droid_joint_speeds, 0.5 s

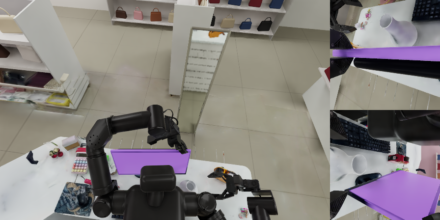R joints 87 -32 -78 -138 -52 -11 89, 115 -287 255, 8 87 -49, 100 -9 0, 89. L joints 47 168 91 -90 -52 -70 12, 273 -153 373, -15 -51 -85, 98 3 -19, 13. Camera -108 -24 1337, 56 -1 -83, 2 -100 3

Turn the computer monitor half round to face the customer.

[0.00, 0.00, 0.00, 0.00, 0.00, 0.00, 0.00, 0.13, -0.11, 0.04, -0.28, 0.22, 0.42, 0.08, -0.38, 1.00]
